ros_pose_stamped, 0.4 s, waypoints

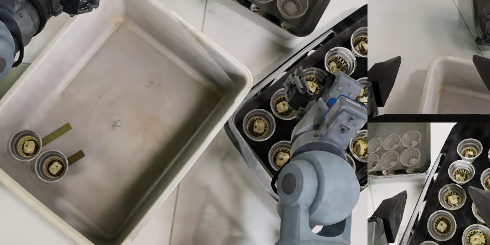R 515 -207 211, 69 9 -72, -6 -98 -18, 69. L 526 224 239, 74 -7 -67, -5 -100 5, 77. Camera 191 -98 1189, 17 7 -98, 39 -92 0
right_pose: {position: {x: 0.5154, y: -0.2065, z: 0.2112}, orientation: {x: -0.925, y: 0.062, z: -0.368, w: 0.074}}
right_gripper: {position: 0.0688}
left_pose: {position: {x: 0.5255, y: 0.2241, z: 0.2388}, orientation: {x: 0.915, y: -0.013, z: 0.402, w: 0.032}}
left_gripper: {position: 0.0769}

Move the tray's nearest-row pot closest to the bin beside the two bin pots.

right_pose: {position: {x: 0.4854, y: -0.1886, z: 0.1946}, orientation: {x: -0.937, y: 0.222, z: -0.244, w: 0.117}}
right_gripper: {position: 0.0683}
left_pose: {position: {x: 0.4415, y: 0.2335, z: 0.2262}, orientation: {x: 0.982, y: 0.041, z: 0.183, w: 0.014}}
left_gripper: {position: 0.0761}
